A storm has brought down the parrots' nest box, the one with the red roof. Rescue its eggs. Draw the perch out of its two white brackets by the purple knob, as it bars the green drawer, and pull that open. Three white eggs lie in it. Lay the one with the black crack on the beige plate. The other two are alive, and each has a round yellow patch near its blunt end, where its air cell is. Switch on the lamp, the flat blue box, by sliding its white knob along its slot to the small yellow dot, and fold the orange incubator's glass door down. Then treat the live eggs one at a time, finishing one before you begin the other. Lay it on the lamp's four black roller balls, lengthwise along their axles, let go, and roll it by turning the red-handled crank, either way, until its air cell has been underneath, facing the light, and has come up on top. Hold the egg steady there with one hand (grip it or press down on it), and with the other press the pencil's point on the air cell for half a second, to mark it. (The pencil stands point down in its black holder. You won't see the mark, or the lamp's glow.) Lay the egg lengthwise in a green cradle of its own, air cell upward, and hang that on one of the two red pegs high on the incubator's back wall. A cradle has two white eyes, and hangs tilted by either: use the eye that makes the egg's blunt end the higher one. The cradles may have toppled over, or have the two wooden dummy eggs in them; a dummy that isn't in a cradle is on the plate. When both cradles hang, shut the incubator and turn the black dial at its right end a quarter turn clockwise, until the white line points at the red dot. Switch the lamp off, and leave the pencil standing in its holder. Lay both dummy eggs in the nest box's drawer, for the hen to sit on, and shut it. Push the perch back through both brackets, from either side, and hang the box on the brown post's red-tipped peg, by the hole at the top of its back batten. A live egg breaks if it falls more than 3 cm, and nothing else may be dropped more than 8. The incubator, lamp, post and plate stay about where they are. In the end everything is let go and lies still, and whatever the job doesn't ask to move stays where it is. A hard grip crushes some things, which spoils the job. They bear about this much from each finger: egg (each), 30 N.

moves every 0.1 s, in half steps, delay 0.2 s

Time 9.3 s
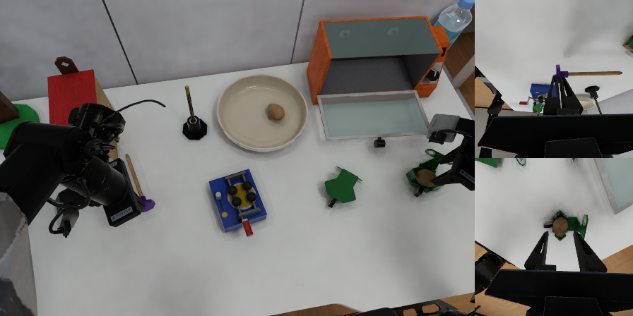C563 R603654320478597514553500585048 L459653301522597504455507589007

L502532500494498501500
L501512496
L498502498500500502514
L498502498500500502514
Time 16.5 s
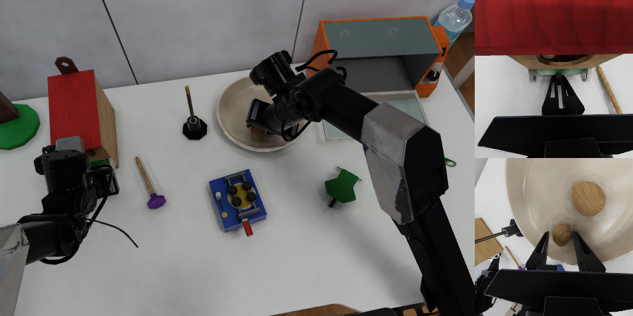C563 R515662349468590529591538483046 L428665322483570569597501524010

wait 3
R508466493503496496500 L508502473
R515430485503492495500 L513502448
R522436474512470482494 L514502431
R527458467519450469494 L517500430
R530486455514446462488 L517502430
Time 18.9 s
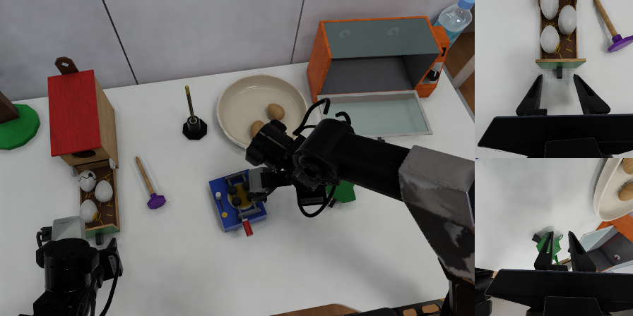C563 R540654315522589541475465590029 L437658285483572567597502523065

R531510459494446458500 L481452572496498499500
R531514461492446458500 L481474563494496499500
R529514459492448458500 L484488550494498499500
R523514466493458464500 L491498525
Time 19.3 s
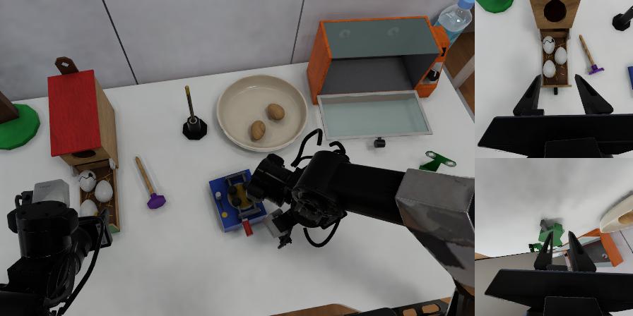C563 R545656309529583547438479576029 L435647295484571568597500523065

R520512473496468473500 L494502511
R511506486499484485500 L496504501
R508502493499496496500
hold
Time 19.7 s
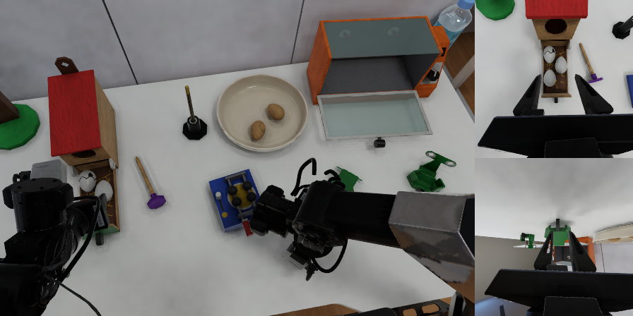C563 R549659303534578552418499557029 L434646300484573567597500523065

hold
hold
hold
hold
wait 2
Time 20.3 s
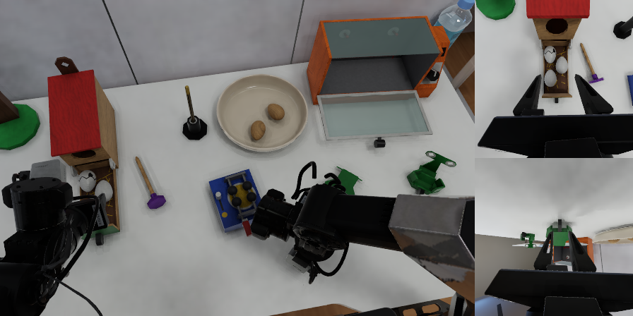C563 R549659303535578552417500556029 L434646300484573566597500523065

R508514510498498502500 L490512520500490500483
R518530520 L477524542500482500483
R525534526 L470536557498480500491
R522534523 L467540559496478499500
R512520513 L473538550496482499500
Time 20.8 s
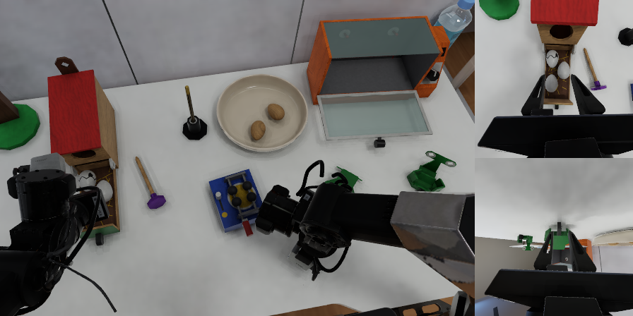C563 R551663306533579552416499554029 L430649306479573565595500531049

R507508504 L480532539496486499500
R502502500500500500471 L490520520498492500500
R502502502500500500471 L496508509
R502502500500502500486
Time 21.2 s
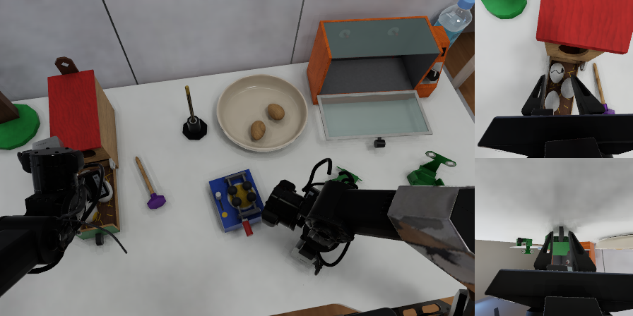C563 R552665307533579552416499554022 L427654313473574562592500540049

R502502500500502500494
R502500502500500500494
R502500502500500500494
hold
hold
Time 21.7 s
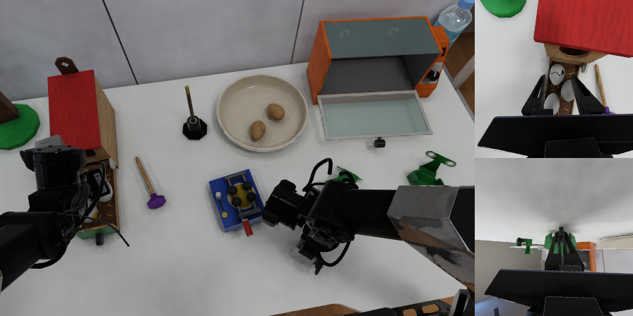C563 R553665307533579552416499554008 L426655314473574561591500540049

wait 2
R500468500497502505504 L496522507498498500495
R498436500496504509500 L493544515498494500495
R496418507491514535500 L493556515
R496418511486522558500 L494558509494500501500
R507426516487528565500 L498538502
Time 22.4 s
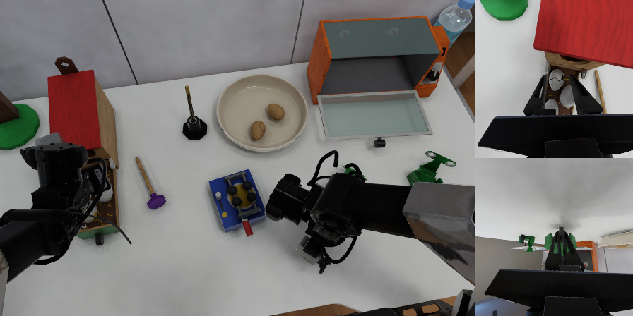C563 R553660306530583547418498557008 L425657317471573562590499543045

R507436516487530565500 L499520496
R507450514483528562500 L501510496496500499494
R509456516483528562500 L501506496498500500494
R511464517483530562500 L500504498498502500488
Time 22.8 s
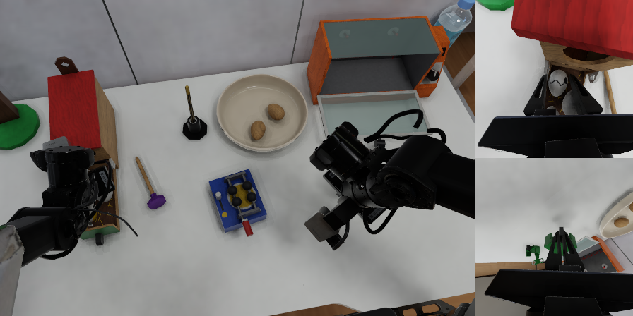C563 R553648307498595531435475572008 L425663318471574561590500544043

R511468515483530560500 L500502498498502500488
R514478511481528559500 L500502498500500500491
R514482513481528559500 L502502498500500500492
R516488513482530558500 L502502498498500500494
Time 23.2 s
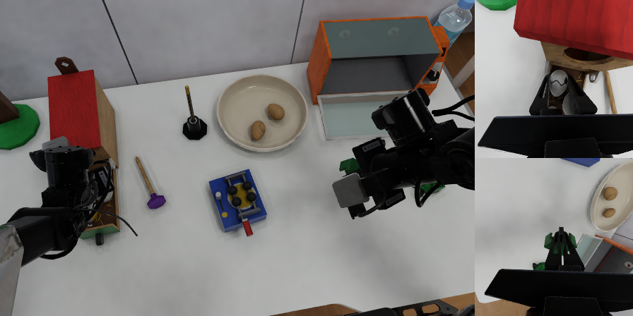C563 R553641309460589522465463586008 L424663318471574561590500544034

R514492511480528559500 L502502498500500500494
R514498509480528559500 L500500500500500500504
R514506511480528557500
R512514509482526556500
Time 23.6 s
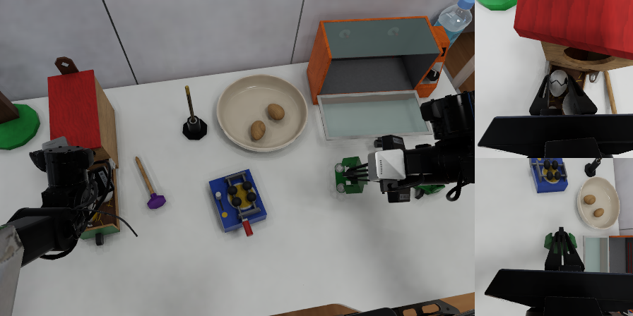C563 R554638311428567520498469595008 L424663318471574561590500544034

R511520506481524553500
R509528504484520546500
R508534502488516538500
R506532499490512527500
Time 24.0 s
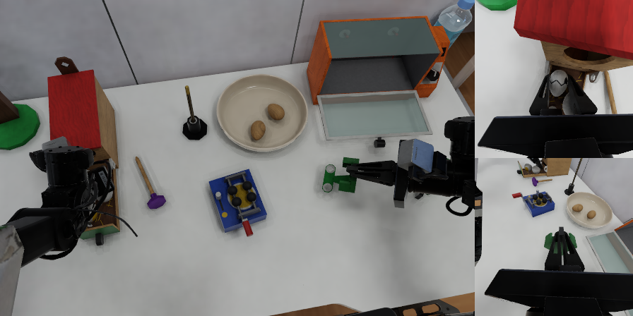C563 R555639314411536528525487596008 L424663318471574561590500544034

R504526499492508519500
R502516498496504509500
R500508498
hold
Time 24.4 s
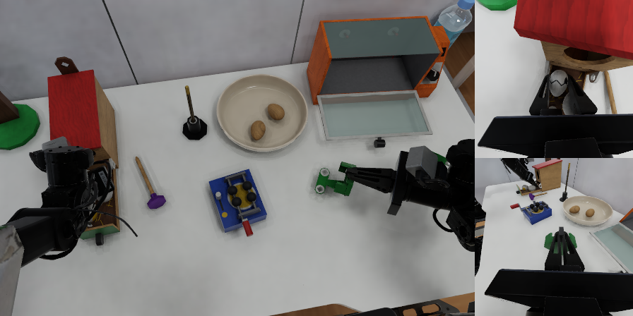C563 R556644314408522533534499594008 L424663318471574561590500544034

hold
hold
hold
R500508500 L508466489
R500520500 L515432479
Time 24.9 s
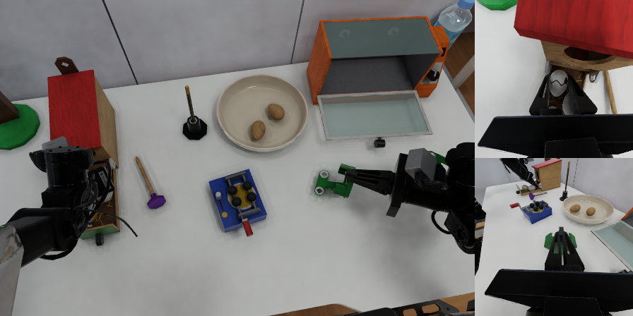C563 R556645314408521533534500594008 L424663318471574561590500544034

R502528498498498502500 L554420485507510495500
R502530498 L596418502516518493500
R502518500 L624444524514524491500
R500508500 L632466542512524490500
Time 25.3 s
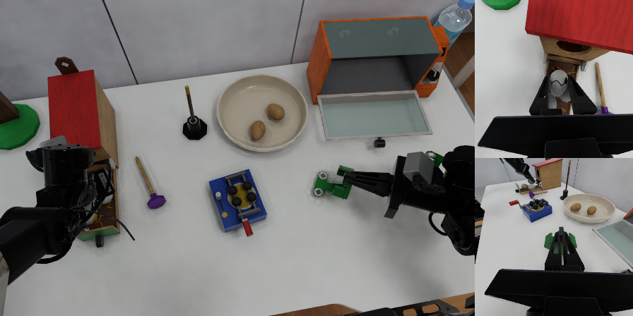C563 R556648314408520533533499594008 L431655314474576560591499541034

R500500500502500500519 L633484560510524490500
R500500500502500500519 L633498567508524491500
R500502498500500500512 L628506574506522491500
L625512577506522491500
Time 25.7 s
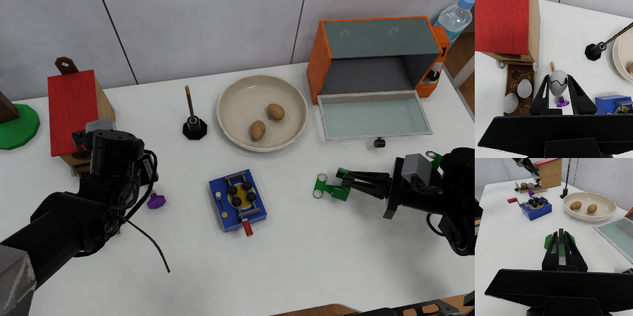C563 R556649314408520533533499594019 L455647322489572569596490526034

L619516584506520493500
L619522586504520493500
L611524584504518493500
L599528582503516495500
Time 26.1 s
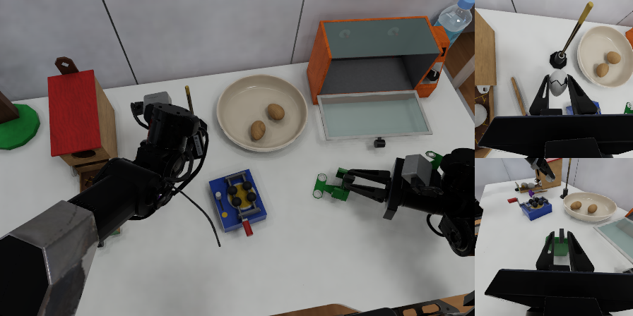C563 R556649314408520533533499594026 L478647337503568573598483512034

L583530574501512496500
L572530568501510496500
L559530559500508498500
L550530553502508498500
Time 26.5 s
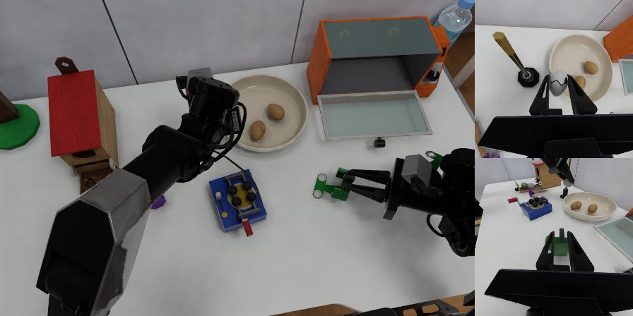C563 R556649314408520533533499594026 L495649351513566574598478503034

L535544546
L524558544
L515564534
L511562527
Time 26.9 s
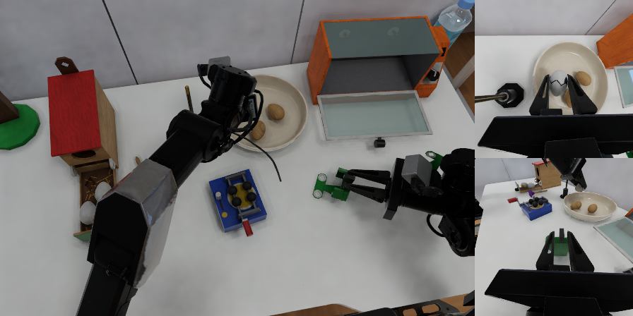C563 R556649314408520533533499594026 L503653361516565574597477499034

L505542513
L503518507
L503498505502500498514
L503492505502500498513
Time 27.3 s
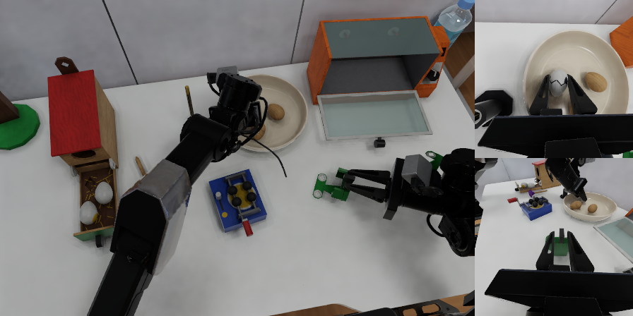C563 R556649314408520533533499594026 L505663364516567572598478499034

L501494504502500498508
L501494504
hold
hold
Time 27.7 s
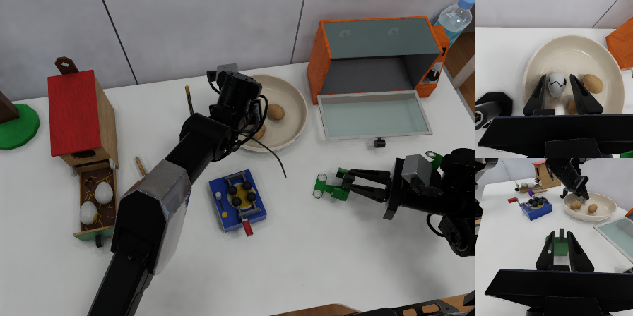C563 R556649314408520533533499594026 L506662364516566574597478498046

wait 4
R504500501494500489509 L498468481500504500500
R506500499489500475509 L496436462498506502500
R510484502487500465505 L484426427492526517494
R512482500485500456500 L477428403488548526494
R509478498482498447500 L468444379484554527488
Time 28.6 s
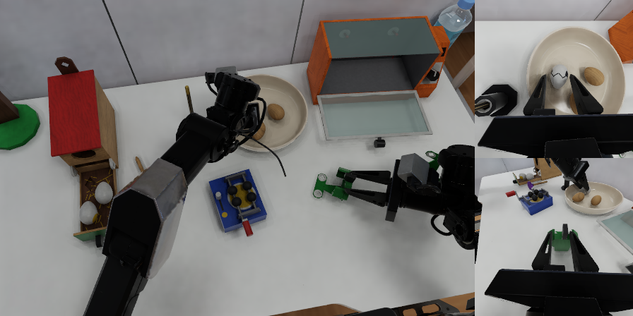C563 R558651313410531532534502594034 L504659359518569570598481494045

R505474497482496441500 L464450370485556525488
R496474497480494439500 L459456365486552520492
R487474501482494441500 L459460365489550516500
R481478504484494448500 L460468367491546512500
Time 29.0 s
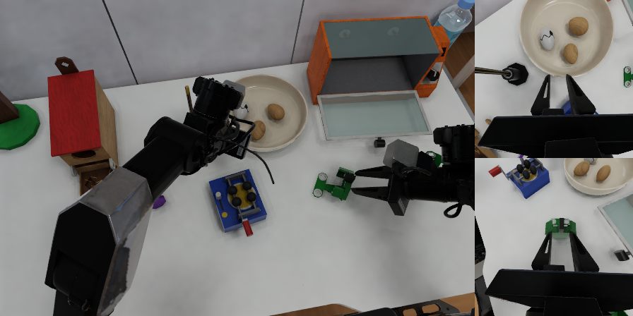C563 R561651313432569524536503593034 L499652333529582549587498451029

R481488502482494449500 L461474373492542509500
R481492502482494449500 L466480397492532507500
R481494504484494452500 L474484421495524503500
R479496504485494454500 L486488458500512502500
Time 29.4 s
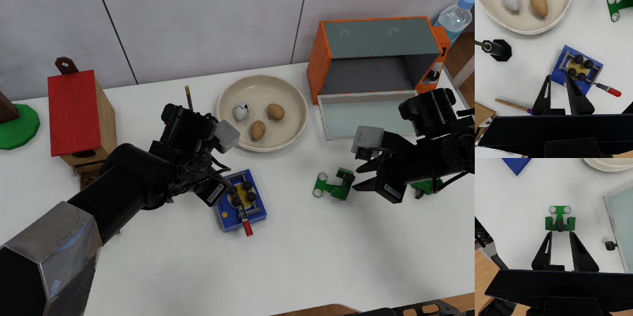C563 R560649313459590514536501593034 L493650311535587534570500428029

R481498504485494456500 L491494484
R481500502486494460500 L498498498
R481500504487496465500
R483500503489496473500
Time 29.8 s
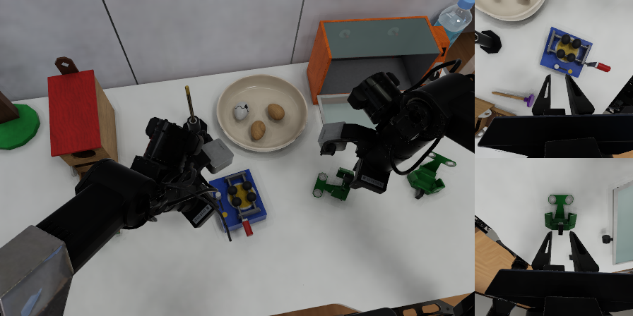C563 R559648314491600503535501594034 L491648304537588530564500423029

R485500503494496480500
R491500502498498491500
R492498500
R496496499
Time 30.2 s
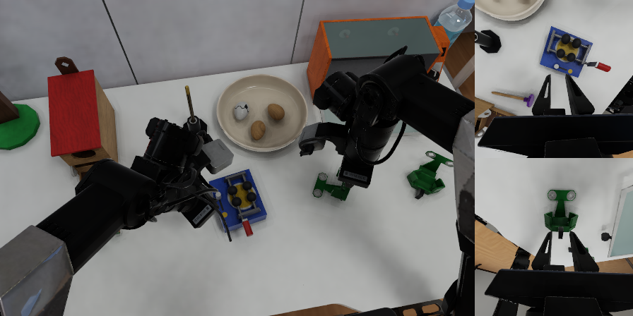C563 R557649314510599495534501594034 L491648303536588530564500423029

R496496499
R496496499
R496496499
R496496499
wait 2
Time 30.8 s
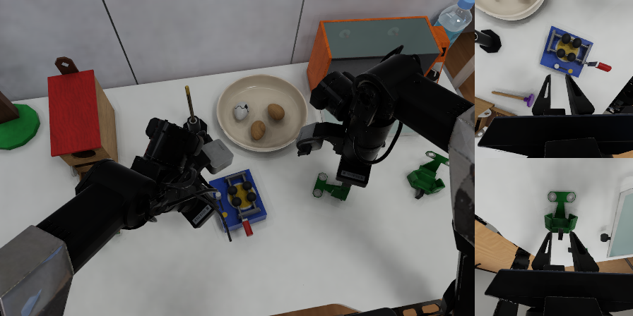C563 R556649314510599495533501594034 L490648303536588530564500423029

hold
hold
R502510498500504498500 L509520508
R504520499502508498500 L518542514
R504516499 L519556516
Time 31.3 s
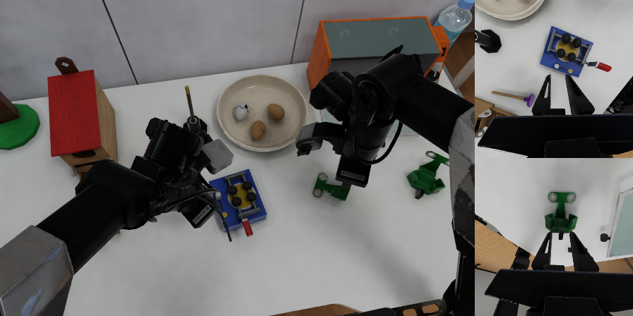C563 R556649314509599496535501594034 L491648304537588531564500423029

R504508499 L520560512
R502502500500500500466 L513538507
R502502500500500500466 L506518499
R502502500500500500481 L502506498
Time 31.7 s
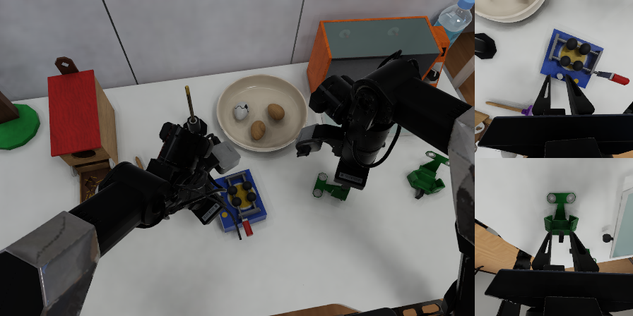C563 R556651314510599496536500593027 L494656307536588531564501423029

R502502500498500500494
R502502500498502500494
R502500500500502500494
L500500500500502500477
L500500500500502500477
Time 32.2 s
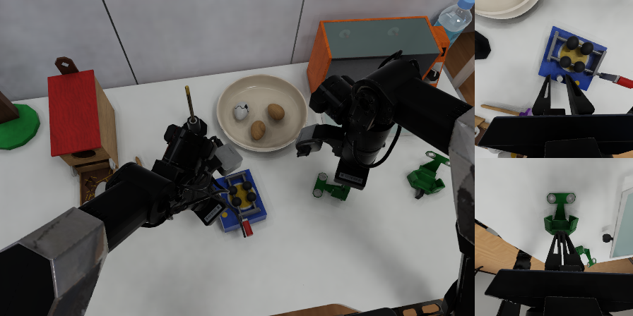C563 R556651314509599497536500593008 L494658307536588530564500423029

L500500500500500500490
hold
hold
hold
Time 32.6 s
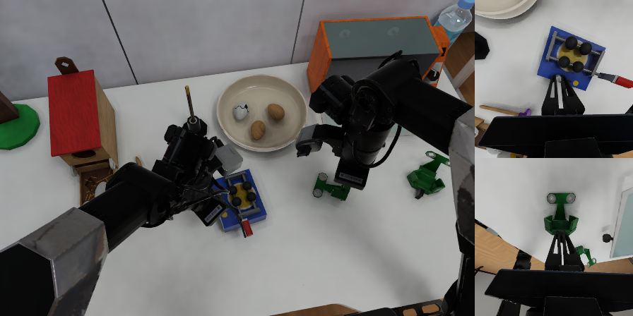C563 R556651314509599497537500593008 L494658307536588529564500423011

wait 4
R498480500506504501494 L502498492
R498462500511508504494 L506498483
R499468496522516511494 L510500473
R497480495533524517494 L510498469
R499494485535524518494 L510498469
R501500484535524518494 L510498469
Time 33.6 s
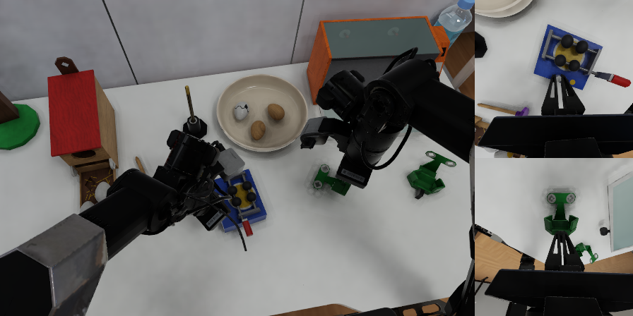C563 R556646315505600507547492588008 L495658305536588530564501423011

R499502484537526520494 L506498479
R499502484539530520494 L504498489
R500506482541530521494 L503498495498502498518
R500510482543530521494 L503498495498502498518
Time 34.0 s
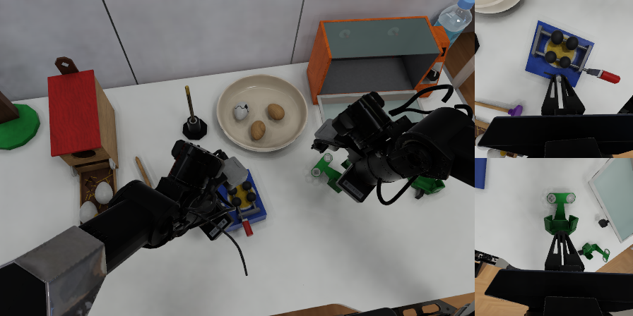C563 R557646314496595532567478571008 L496658301536588531565501424011

R500512482545532522494 L504498493498502498512
R498514479546534524494 L503500495
R498518479546534524494 L503500496
R498522479547532522494 L503500496
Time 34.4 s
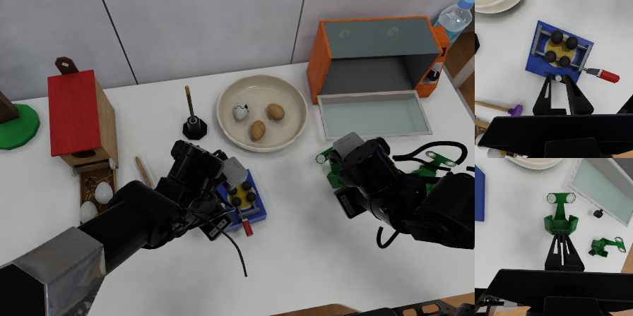C563 R557648313496578562587472540008 L496658301536588531565501424027

R496524479547534522494
R496528479545534522494
R494534480543532517494
R496536481541532517494
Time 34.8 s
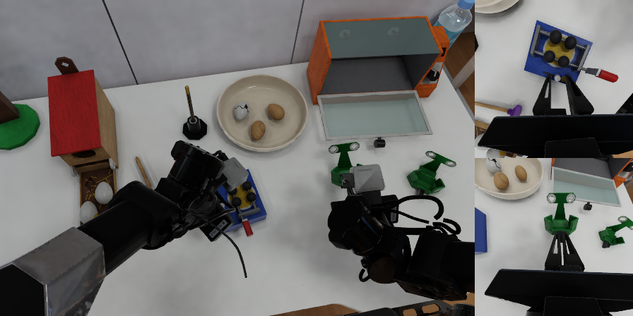C563 R558650310506551586598483503008 L496658301536588530564500423028

R495534485534524513494
R492530488525518507494
R495516493514510503494
R493506496
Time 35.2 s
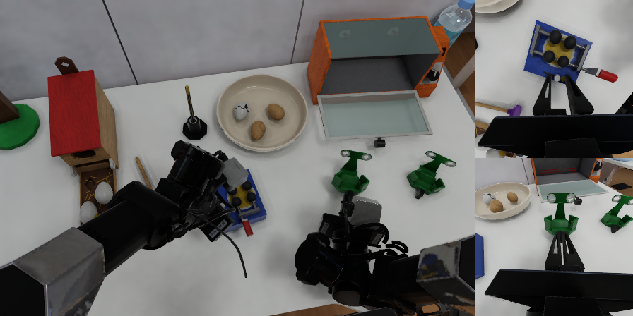C563 R559656307524526594597501475008 L496658301536588530564500423028

R494496499
R494496499
R494496499
R494496499
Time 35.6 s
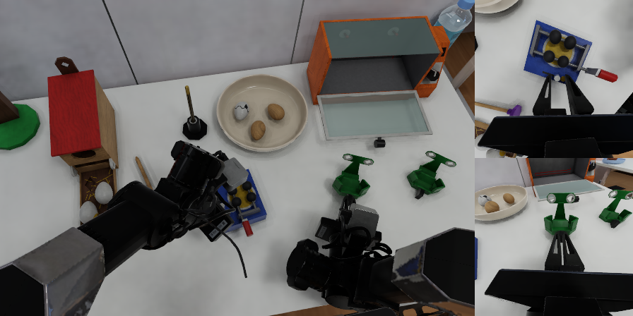C563 R559657307525524594597499474008 L496658301536588530564500423028

hold
hold
hold
hold
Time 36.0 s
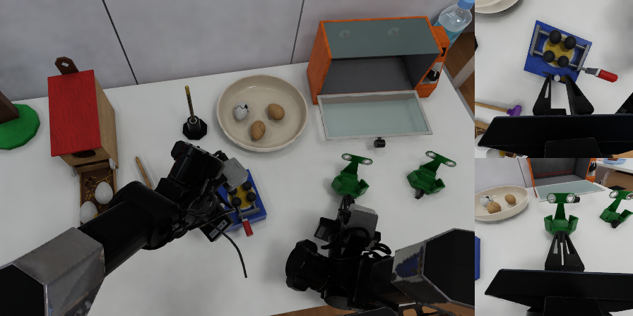C563 R558657307525524594597500475008 L496658300536588530564500423028

hold
R500510498 L487472493
R501520496 L475444485500498500500
R503528496 L435438490507474497520
R503530496501500496494 L400448500511452496520
R505520497 L372470498509442498511
R502510498 L370482497509440498500
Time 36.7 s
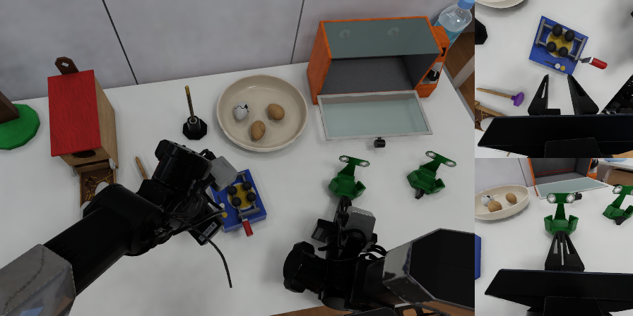C563 R557660307524523594597502475008 L489651298534588533571500429042

R502502498500500498520 L370490497511438498500
R502502498500500500520 L370496495511440498500
R502504498498500500514 L370502495511440498500
R502504500 L370506495509438498500
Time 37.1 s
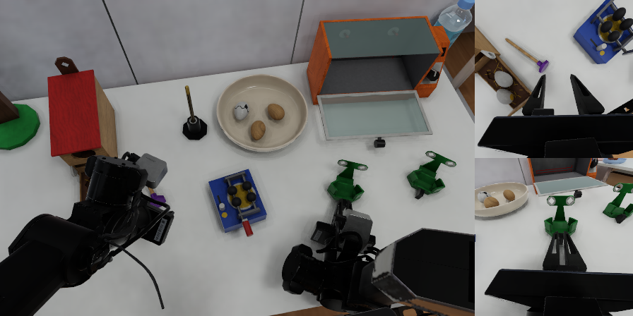C563 R558661306525522594597500475018 L465649297518586548593501463048

L378514495507442497500
L384518496506446499500
L407520495504456501500
L429520496502466500500
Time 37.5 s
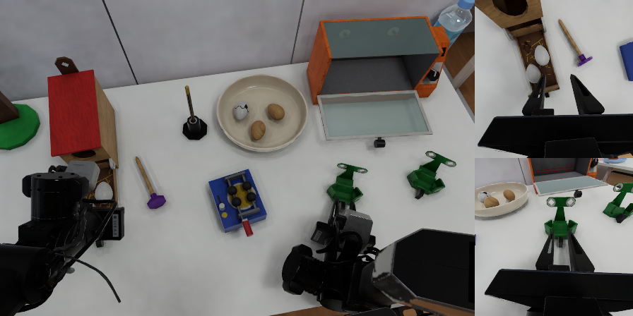C563 R557661306525523594597500475026 L441651297499583556600500502048

L462514498502482500500
L484508499500494500500
L494504499
L494502499
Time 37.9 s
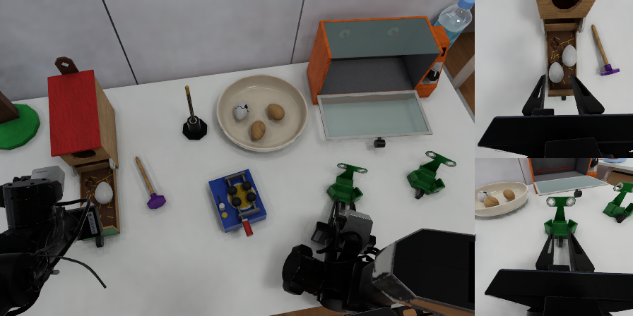C563 R558661306525523594597500475026 L431654296489582557598500520048

L494502501
L496502501
hold
hold
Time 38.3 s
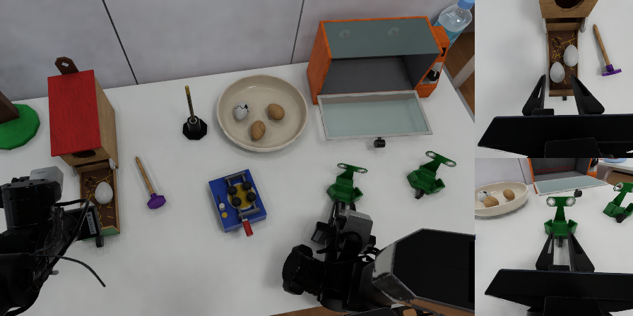C563 R558661306525523594597500475026 L430654296488582556598500521048

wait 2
L499522504500498500495
L500544508500496500495
L501556506
L501554504
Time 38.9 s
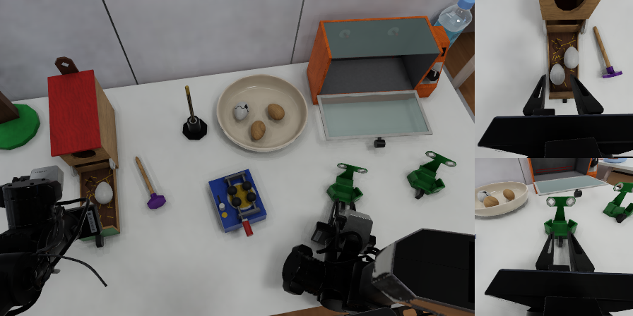C563 R558661306525523594597500475026 L429657298487581558597499523044

L499532504
L500516498
L502504498500500500494
L502502498500500500494
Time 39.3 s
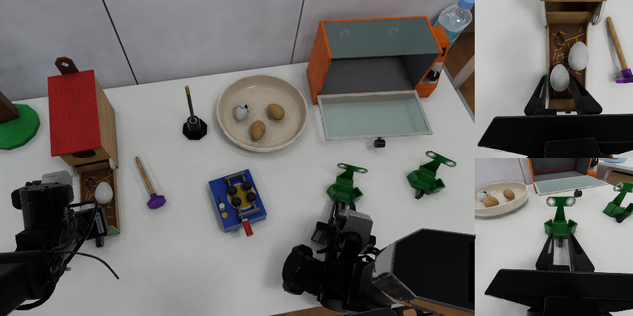C563 R558661306525523594597500475026 L429664299487582556597500523044

L502500498500500500488
L500500500500500500488
L502500500500500500491
L500500500500500500492
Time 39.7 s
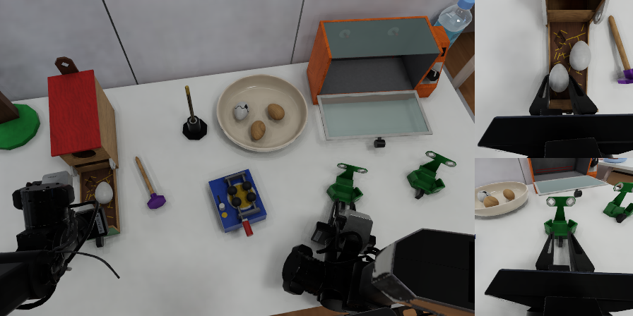C563 R558661306525523594597500475026 L429664299486582556597500524034

L502500500500500500494
L500500500500500500504
hold
hold
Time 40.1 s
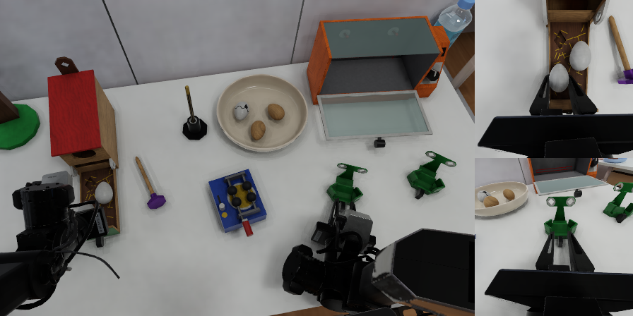C563 R558661306525523594597500475026 L429664299486582556597500524034

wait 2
L504466491
L508432483
L539422518501498496500
L566428557503494495500
L597456573497498495500
